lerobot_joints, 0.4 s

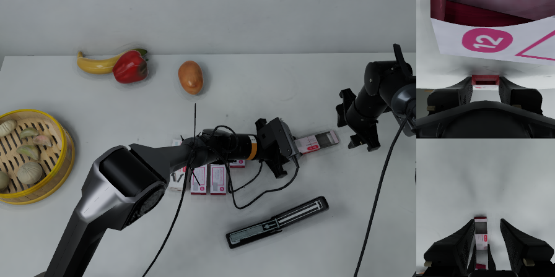R joints 2 116 -80 -1 60 75, 384 -283 54, 0 0 -100, -95 -30 0, 50. L joints -42 135 -85 67 -29 -46, 365 -161 17, 24 -81 -54, 96 29 -1, 36. Camera 3 2 830, 43 4 -90, 3 -100 -3
{"right_j1.pos": 2.2, "right_j2.pos": 115.5, "right_j3.pos": -80.1, "right_j4.pos": -1.1, "right_j5.pos": 59.8, "right_j6.pos": 75.2, "right_grip.pos": 50, "left_j1.pos": -41.9, "left_j2.pos": 135.1, "left_j3.pos": -84.5, "left_j4.pos": 66.9, "left_j5.pos": -29.1, "left_j6.pos": -46.3, "left_grip.pos": 36}

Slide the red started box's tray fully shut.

{"right_j1.pos": 2.3, "right_j2.pos": 119.2, "right_j3.pos": -84.9, "right_j4.pos": -0.8, "right_j5.pos": 60.8, "right_j6.pos": 75.3, "right_grip.pos": 50, "left_j1.pos": -41.9, "left_j2.pos": 135.1, "left_j3.pos": -84.5, "left_j4.pos": 66.9, "left_j5.pos": -29.1, "left_j6.pos": -46.3, "left_grip.pos": 35}
